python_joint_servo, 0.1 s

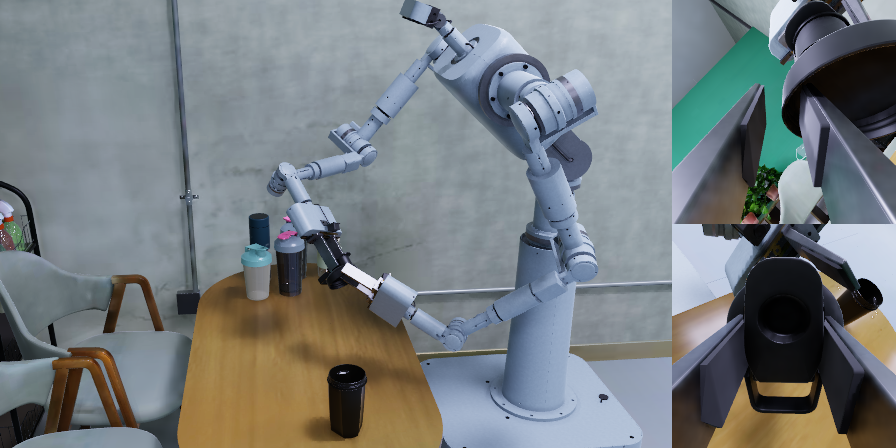R joints -5 90 44 -60 78 83 -111, 397 94 258, -38 68 -62, 65 68 35, 42. L joints -106 -102 107 -76 26 -65 55, 380 150 261, 80 -40 45, 9 -66 -75, 22. Camera 590 1770 985, -10 -93 -34, -99 11 0
right.servo_j([-0.081, 1.566, 0.767, -1.051, 1.370, 1.446, -1.940])
right.gripper.move(0.042)
left.servo_j([-1.850, -1.779, 1.868, -1.322, 0.445, -1.134, 0.967])
left.gripper.move(0.022)

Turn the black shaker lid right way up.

right.gripper.move(0.000)
left.gripper.move(0.026)
